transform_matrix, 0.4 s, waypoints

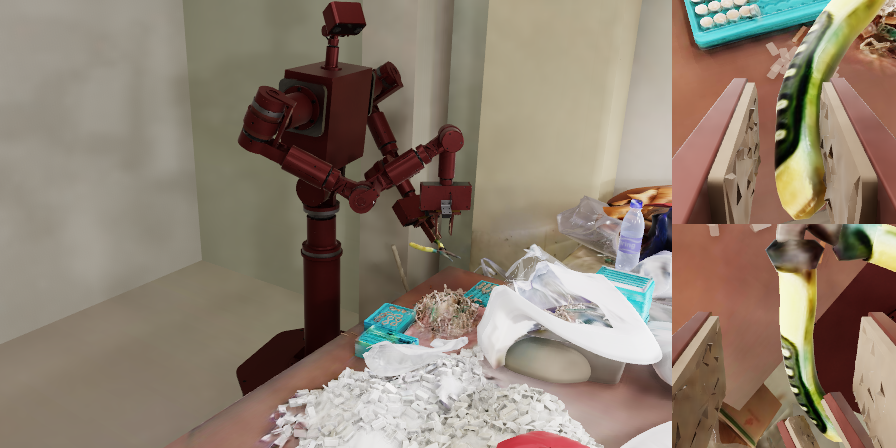R 462 -110 181, 1 -1 -100, -90 -43 0, 33. L 423 -67 138, 67 -36 -65, -47 -88 -1, 15. Base. Head -34 57. Camera 1002 -1877 863, -42 84 -34, 89 45 0
right matrix: 0.434 -0.901 0.005 0.462 -0.901 -0.434 -0.006 -0.110 0.008 -0.002 -1.000 0.181; gripper: 0.033
left matrix: 0.566 -0.474 0.674 0.423 -0.309 -0.881 -0.359 -0.067 0.764 -0.005 -0.645 0.138; gripper: 0.015
base: 0.000 0.000 0.000
head: -0.595 0.999

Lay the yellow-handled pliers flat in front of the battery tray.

right matrix: 0.434 -0.901 0.008 0.463 -0.901 -0.434 -0.006 -0.110 0.009 -0.005 -1.000 0.182; gripper: 0.032
left matrix: 0.673 -0.113 0.731 0.449 -0.074 -0.994 -0.084 -0.013 0.736 0.002 -0.677 0.065; gripper: 0.000
head: -0.593 1.000
